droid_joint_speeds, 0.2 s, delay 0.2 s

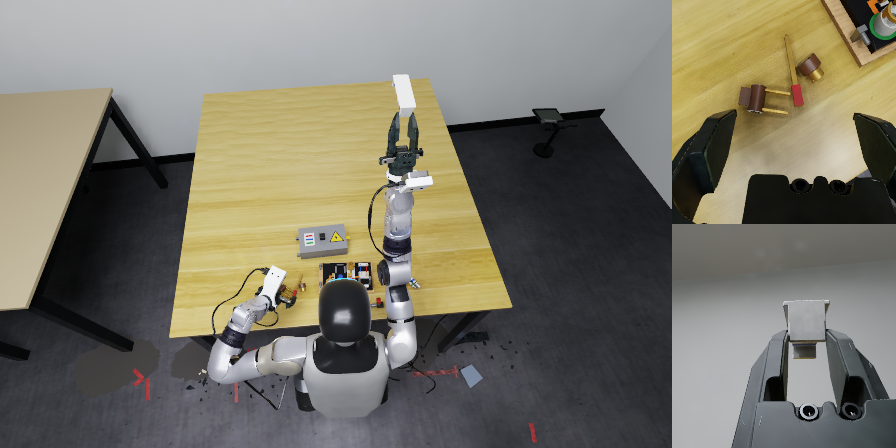R joints -139 -22 -19 62 -2 1 -2, 333 -123 709, 50 0 87, 11 -99 -7, 24. L joints 2 68 32 -42 -85 72 3, 229 190 96, 56 -32 -77, -49 -87 0, 82. Camera -199 20 1181, 53 -1 -85, -3 -100 -1

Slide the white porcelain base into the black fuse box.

[0.03, 0.18, 0.44, -0.34, -0.21, 0.16, 0.64, 0.87, 0.00, 0.00, 0.00, 0.00, 0.00, 0.00, 0.00, 0.00]
